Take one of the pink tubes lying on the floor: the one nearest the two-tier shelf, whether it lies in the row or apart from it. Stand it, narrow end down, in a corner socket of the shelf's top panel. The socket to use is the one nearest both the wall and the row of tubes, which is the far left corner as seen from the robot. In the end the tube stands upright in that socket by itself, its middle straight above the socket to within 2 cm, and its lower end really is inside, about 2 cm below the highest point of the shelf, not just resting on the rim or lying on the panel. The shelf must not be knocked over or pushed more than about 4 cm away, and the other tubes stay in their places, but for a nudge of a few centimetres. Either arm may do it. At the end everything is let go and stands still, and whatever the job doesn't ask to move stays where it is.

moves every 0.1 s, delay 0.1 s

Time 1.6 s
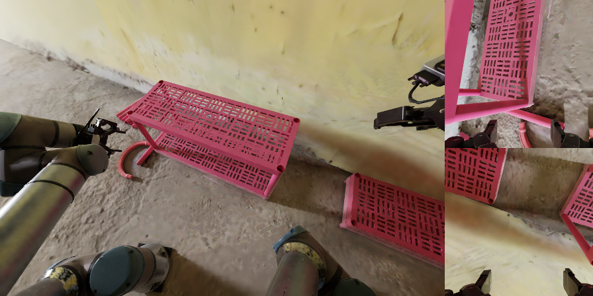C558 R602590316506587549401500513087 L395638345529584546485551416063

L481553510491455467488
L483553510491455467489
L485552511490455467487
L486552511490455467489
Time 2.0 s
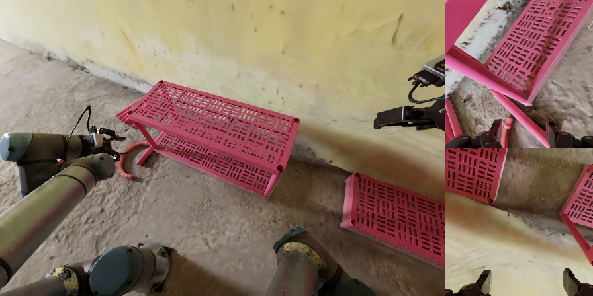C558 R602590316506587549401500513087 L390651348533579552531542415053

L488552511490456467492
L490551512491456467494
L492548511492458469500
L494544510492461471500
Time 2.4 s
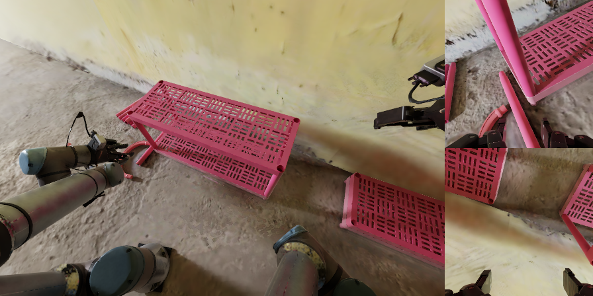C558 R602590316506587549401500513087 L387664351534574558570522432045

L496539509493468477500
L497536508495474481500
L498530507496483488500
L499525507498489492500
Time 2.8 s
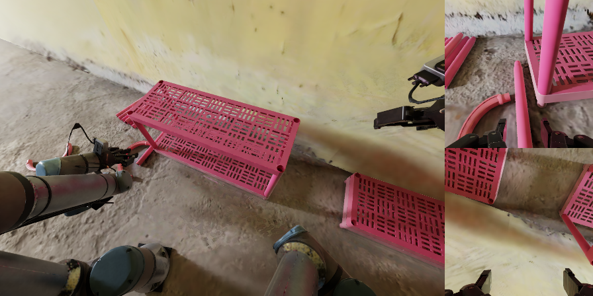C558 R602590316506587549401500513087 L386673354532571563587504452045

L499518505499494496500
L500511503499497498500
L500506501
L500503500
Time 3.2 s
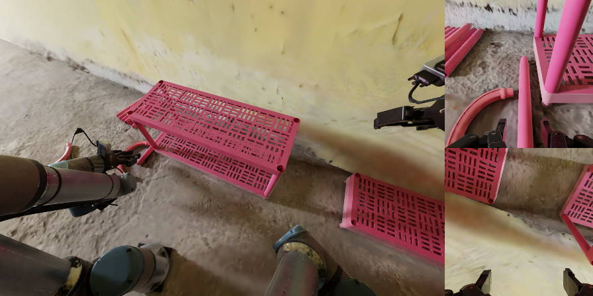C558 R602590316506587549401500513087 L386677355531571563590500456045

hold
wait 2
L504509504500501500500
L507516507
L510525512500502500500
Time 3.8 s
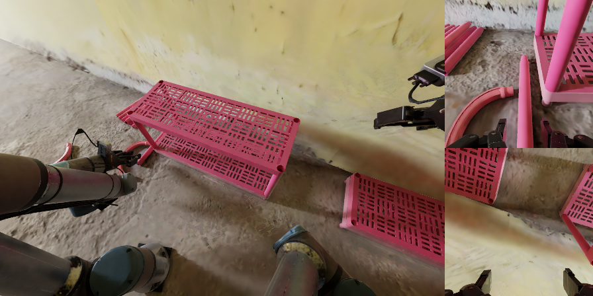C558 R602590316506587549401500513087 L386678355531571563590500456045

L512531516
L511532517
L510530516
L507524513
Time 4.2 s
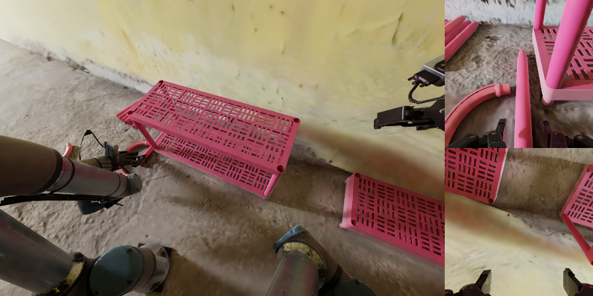C558 R602590316506587549401500513087 L389686358532571562589499455045

L505518510
L503511507501501500460
L502506505501501500460
L501503503501501500460
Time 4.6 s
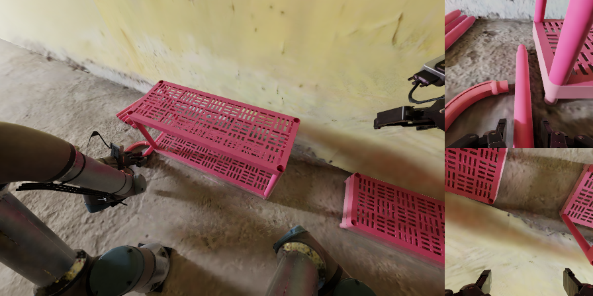C558 R602590316506587549401500513087 L390690360532571562589500455045

L501501502
L500500502501500500468
L500499501500500500476
L500499501500500500476
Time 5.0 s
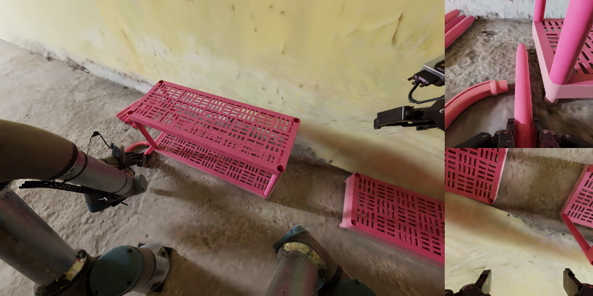C558 R602590316506587549401500513087 L390690361533571563589500454024

L500499501500500500476
hold
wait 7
L499489502
L497480502
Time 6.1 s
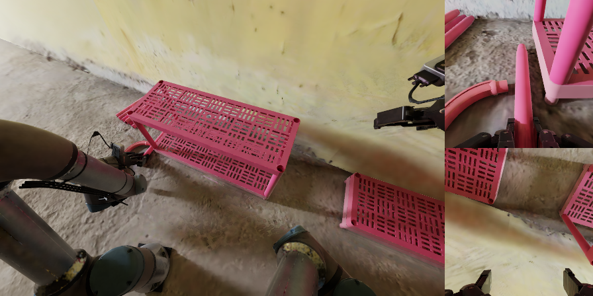C558 R602590316506587549401500513087 L390690361533571562589499454024

L488463508503505505490
L479449513506510509490
L467434523510519517490
L457424532514526523490
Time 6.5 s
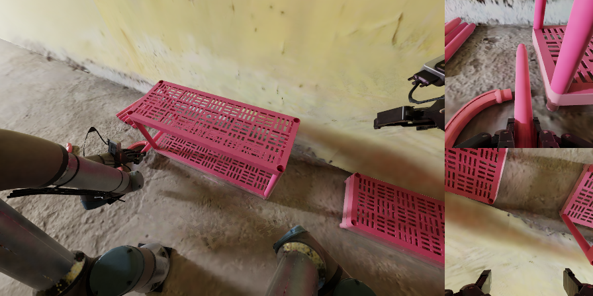C558 R602590316506587549401500513087 L388683362533571562587503451024

L453416540517532528490
L451410546519535530490
L455406550520537532490
L459404553520538532490
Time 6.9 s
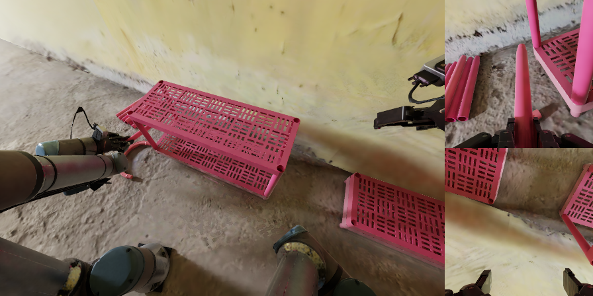C558 R602590316506587549401500513087 L376662373533570563566531431024

L466402555520538533490
L472400556520538533490
L480399557520538533490
L487398558520538533490
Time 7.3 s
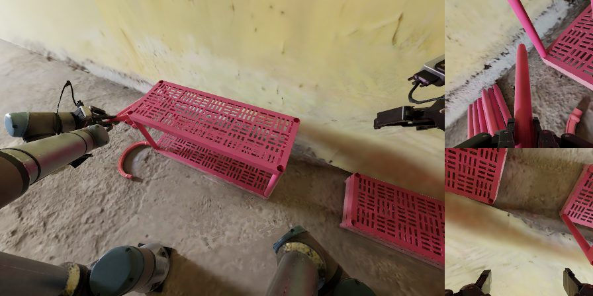C558 R602590316506587549401500513087 L368640387535568564530556423024

L496397557520539534490
L504397557520539534490
L514399555520540534490
L521402553520540535490
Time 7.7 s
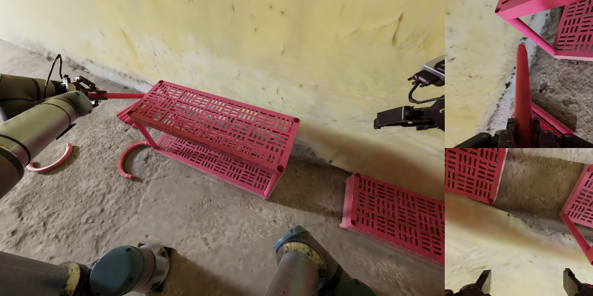C558 R602590316506587549401500513087 L368615401537568564487571431024

L530404549521540535490
L537407545521540535490
L546412539521540534490
L552416535521540534490
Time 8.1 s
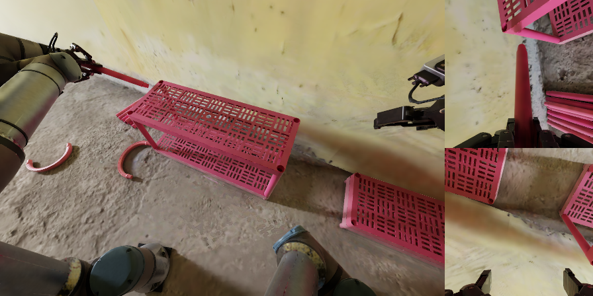C558 R602590316506587549401500513087 L374595411538568563451573451024

L559422528520540534490
L564428522520540535490
L569436514520540535490
L573442508521540535490
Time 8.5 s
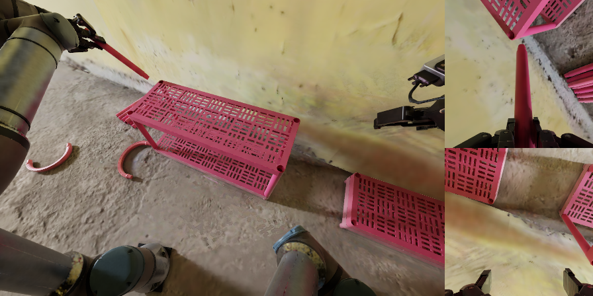C558 R602590316506587549401500513087 L389575419540569561418557490024

L577450499521540535490
L580455492521540534490
L576466486520538532490
L572474482518536530490
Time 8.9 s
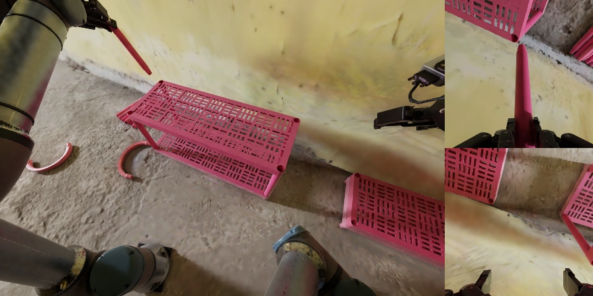C558 R602590316506587549401500513087 L405565419540570560409534522024

L562483480516531526490
L554491479514526523490
L541496482510518516490
L531498486507512510490
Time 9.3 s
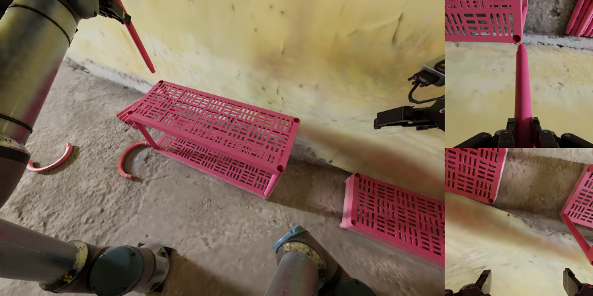C558 R602590316506587549401500513087 L421560415540571558414508550024

L520499491504506505490
L512499494502503503490
L506499497
L503499498
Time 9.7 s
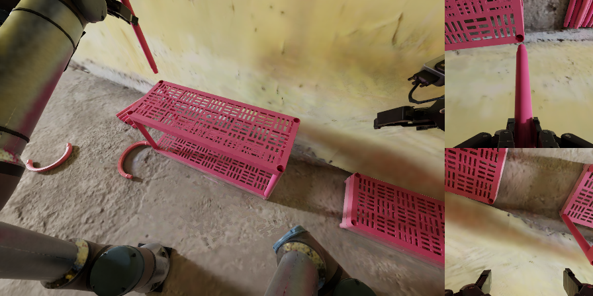C558 R602590316506587549401500513087 L427560412540571558417500556024

L501499499
L501498499
L501498499
L501498499
L500498499
L500498499
L500498499
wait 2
L501503499
L501507499
L502511499
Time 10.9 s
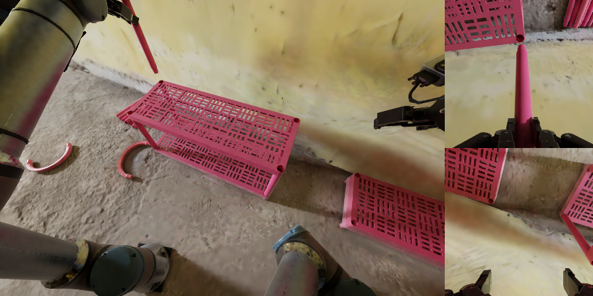C558 R602590316506587549401500513087 L427560412540571559417500556024

L502514500
L503516500
L503516500
L503514500
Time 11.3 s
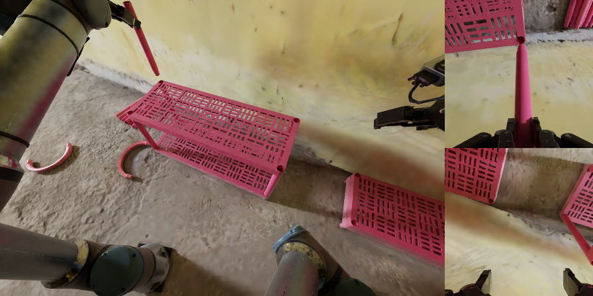C558 R602590316506587549401500513087 L428564412540571559417500556024

L502514500
L501514500
L500515500
L500516500
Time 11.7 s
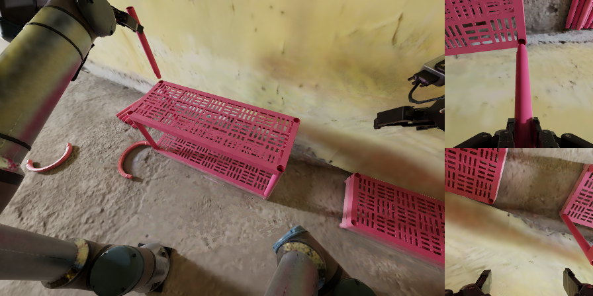C558 R602590316506587549401500513087 L428567412540571559417500556024

L500517500
L500517500
L500517500
L500517501
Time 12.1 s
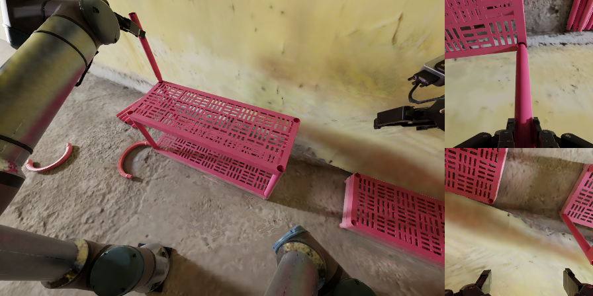C558 R602590316506587549401500513087 L428571412540571559417500556024

L500517501
L500513501
L500511500
L500510500
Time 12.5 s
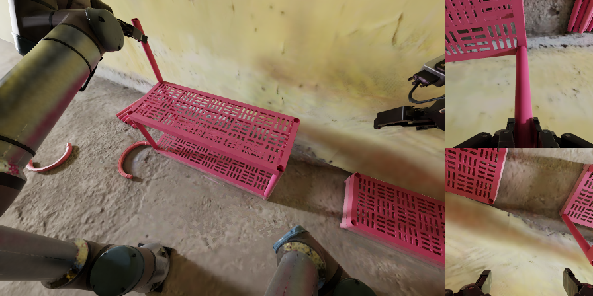C558 R602590316506587549401500513087 L428575412540571559417500556024

L500509500
L500508500
L500508500
L500508500
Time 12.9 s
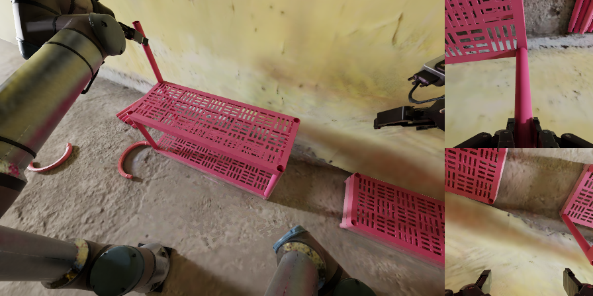C558 R602590316506587549401500513087 L428576412540570559417499556024

L500509500
L500508501
L500505501
L500505501
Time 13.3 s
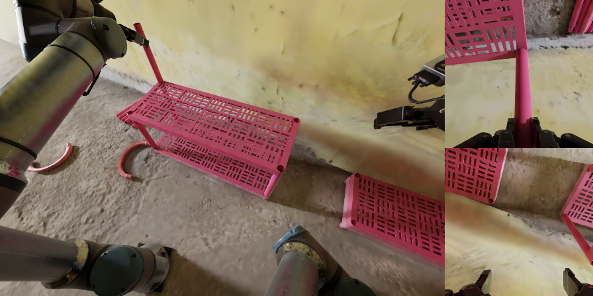C558 R602590316506587549401500513087 L428577412540570559417499556024

L500505500
L500505500
L500505500
L500500500500500500490
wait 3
L500500500500500500521
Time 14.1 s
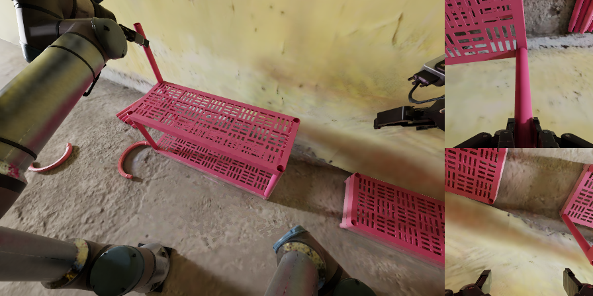C558 R602590316506587549401500513087 L428577412540570559417499556024

L500500500500500500521
L500500500500500500521
L500500500500500500521
L500500500500500500518
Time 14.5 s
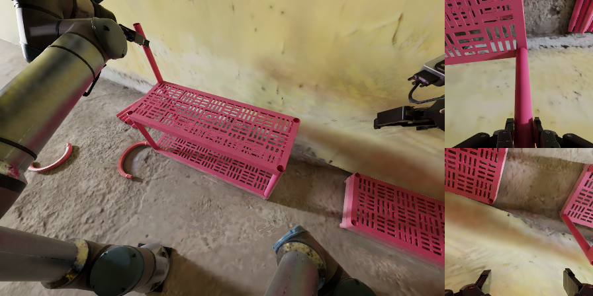C558 R602590316506587549401500513087 L428577412540570559417499556044

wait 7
L497496496
L494491492
L487478481
L481467472
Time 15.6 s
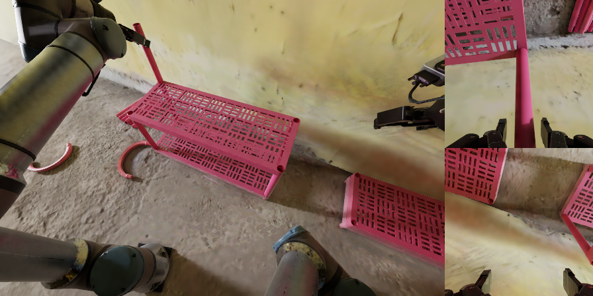C558 R602590316506587549401500513087 L428577411540570559418499557045

L477459466
L475456463
L479462469
L483469475
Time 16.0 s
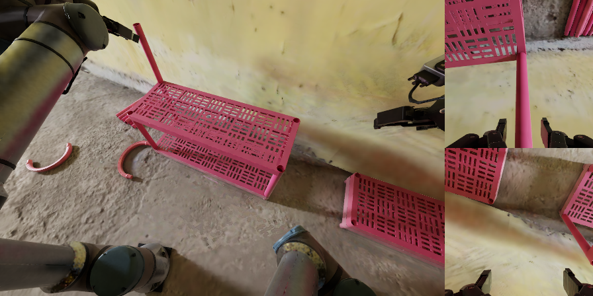C558 R602590316506587549401500513087 L423568404540570559418499557045

L489479483
L493487490
L496492495
L497496497
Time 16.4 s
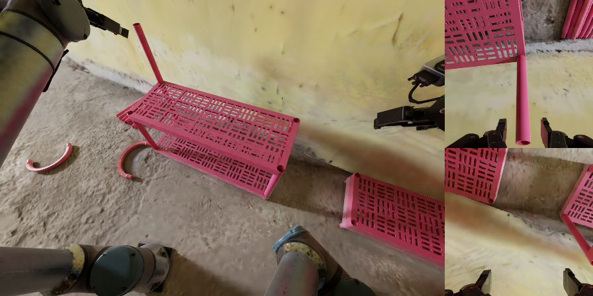C558 R602590316506587549401500513087 L420562399540570559418499557045

L498497499
L499498499
L499498500
hold
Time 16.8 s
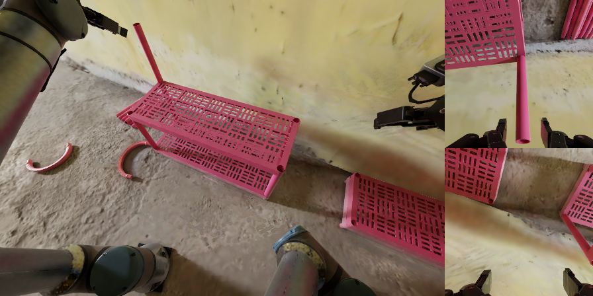C558 R602590316506587549401500513087 L420562398540570559418499557045

hold
hold
hold
hold
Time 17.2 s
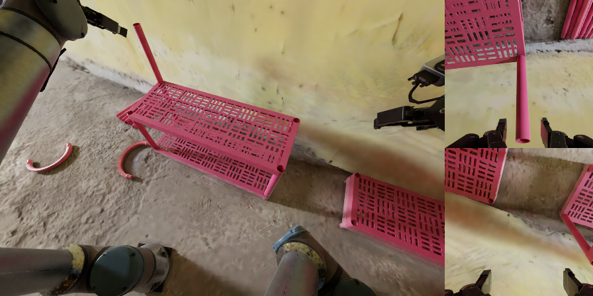C558 R602590316506587549401500513087 L420562398540570559418499557045

hold
hold
hold
hold
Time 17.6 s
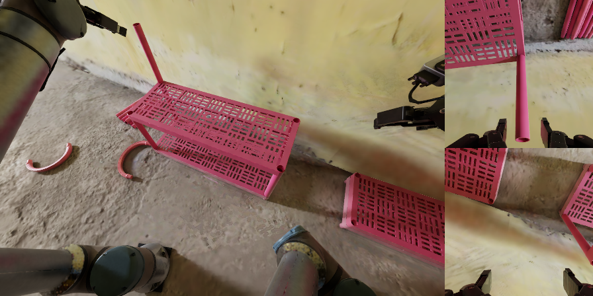C558 R602590316506587549401500513087 L419561398540570559417499556045

hold
hold
hold
hold
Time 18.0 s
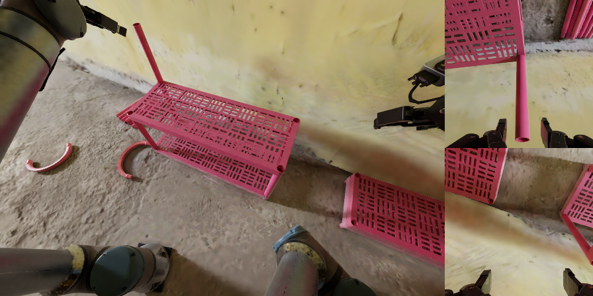C558 R602590316506587549401500513087 L419561398540570559417499556045

done
